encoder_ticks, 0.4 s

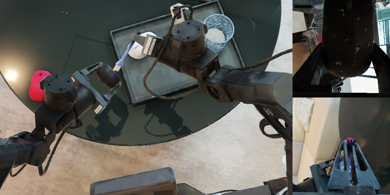R joints 32 110 -60 -32 8 51, 428 -47 269, 66 62 -42, 4 -59 -81, 6. L joints -32 109 -39 -47 -11 -156, 370 38 203, 54 -67 -50, 83 54 17, 62. Camera 100 -3 1081, 22 -4 -97, -20 -98 0
2408,3301,1360,1679,2140,2630,6,1679,3292,1602,1517,1917,276,62

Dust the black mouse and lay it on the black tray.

2345,3276,1301,1753,2199,2614,0,1679,3292,1602,1517,1917,276,21
